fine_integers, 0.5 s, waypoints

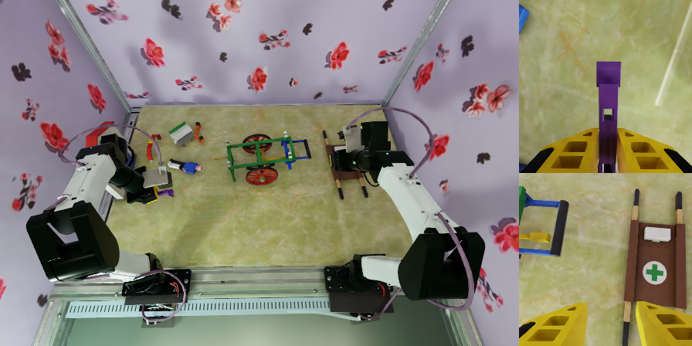R 344 -274 164, 59 15 -80, 21 -98 -3, 36. L 250 328 113, 8 -24 -97, -96 -27 -1, 12. Camera -106 -5 847, 50 -1 -86, -1 -100 0
34352,-27440,16408,-28741,-2905,-9611,3636,25022,32798,11303,23758,-17970,3177,1189

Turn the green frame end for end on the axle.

37039,-30071,6200,-28710,-1180,-11865,3754,25029,32797,11324,23762,-17980,3197,0
